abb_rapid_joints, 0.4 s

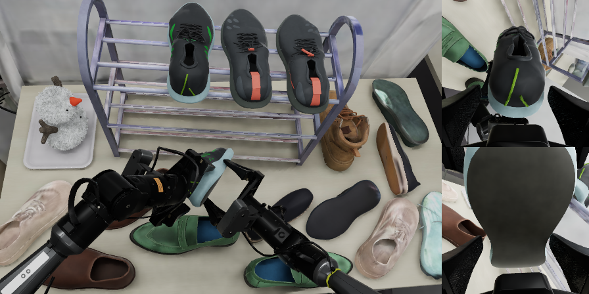R joints 32 72 -26 -12 -32 -33, 291 -71 250, 74 65 -17, 59 -50 64, 100. L joints -44 87 -84 -16 54 -85, 255 -16 328, 31 -59 -75, 61 -47 63, 100. Camera -3 6 1046, 43 -10 -90, -5 -99 9
T_ROB_R: MoveAbsJ [31.5,71.9,-26.2,-12.1,-31.7,-33.5], vmax, fine, tool0;
T_ROB_R: g_MoveTo 99.7;
T_ROB_L: MoveAbsJ [-43.6,86.8,-84.5,-16.0,53.6,-84.6], vmax, fine, tool0;
T_ROB_L: g_MoveTo 99.8;

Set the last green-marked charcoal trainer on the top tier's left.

T_ROB_R: g_MoveTo 59.1;
T_ROB_L: MoveAbsJ [-44.6,88.6,-83.8,-15.2,50.6,-84.9], vmax, fine, tool0;
